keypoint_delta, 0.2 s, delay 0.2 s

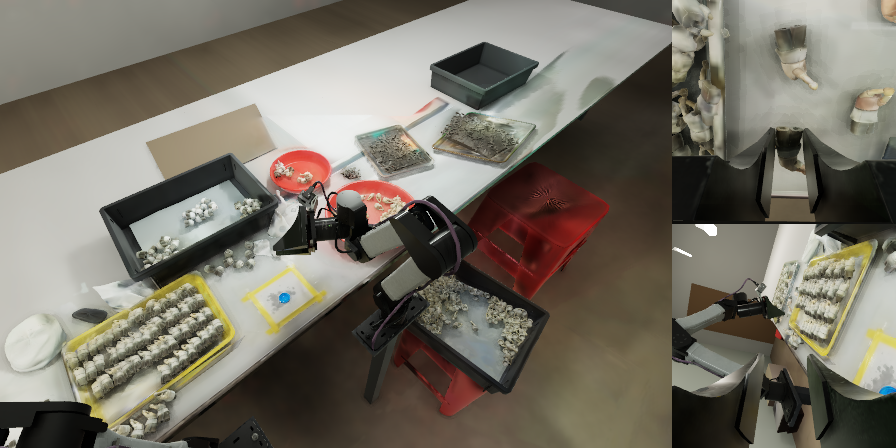R -137 666 499, -99 1 -11, -3 93 37, 39. L -613 805 56, -30 90 33, 75 0 67, 25. Camera 837, 0 76 65, 100 0 0

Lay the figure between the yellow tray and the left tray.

R500500500500496498500504502 L500514497485500489521501522
